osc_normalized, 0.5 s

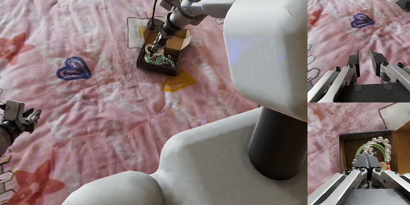R 669 -43 52, 19 40 -90, 78 -62 -11, 3. L 498 387 134, 68 -39 -62, -51 -86 0, 19. Camera -133 220 1021, 51 -17 -84, -33 -94 -1

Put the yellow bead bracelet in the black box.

[0.010, -0.002, 0.015, 0.000, -0.003, -0.001, 0.57, 0.000, 0.000, 0.000, 0.000, 0.000, 0.000, 0.58]
